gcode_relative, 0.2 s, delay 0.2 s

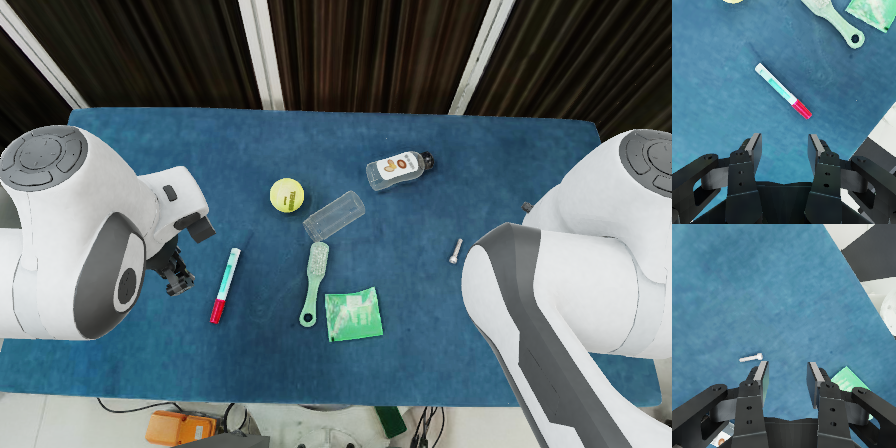R 373 -242 236, 0 0 -100, -83 56 0, 34. L 352 235 215, 2 -2 -100, -81 -59 0, 42. Camera 181 -6 873, 36 2 -93, 8 -100 1

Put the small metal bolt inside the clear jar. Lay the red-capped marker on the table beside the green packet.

T1 G91 G1 X13.4 Y0.2 Z-15.3 A-0.1 B-0.1 C-8.2 S33.6
T2 G91 G1 X4.9 Y-3.5 Z-22.1 A0.3 B0.1 C8.1 S41.7
